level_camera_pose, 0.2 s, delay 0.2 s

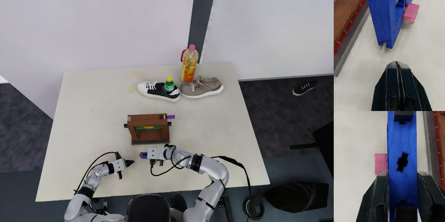R -46 933 255, -54 82 19, 3 -21 98, 22. L -170 985 234, 79 47 39, 31 24 -92, 0. Camera 1035, 0 88 47, 100 -1 0
R488733314446582519503479598022 L457746308579547539531524408000

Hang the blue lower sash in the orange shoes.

R486729314437562547515451586000 L455740309580525554552515416000
